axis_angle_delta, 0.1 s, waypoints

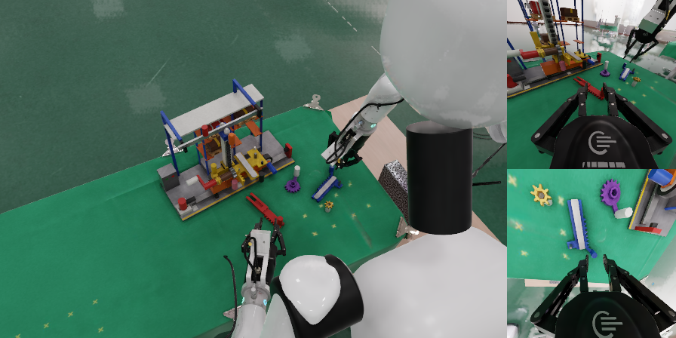R 504 -223 59, 22 10 -97, 92 31 24, 34. L 387 68 87, 80 -53 -29, -53 -84 8, 36. Camera -133 351 1196, 52 -24 -82, -42 -91 0

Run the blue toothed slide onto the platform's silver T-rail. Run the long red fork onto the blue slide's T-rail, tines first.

right position: -0.2 -0.6 -0.3; rotation: -0.21 -0.12 0.97 6.0; gripper: 3.5
left position: -0.3 -0.8 -1.6; rotation: 0.75 0.42 0.52 0.8; gripper: 3.6
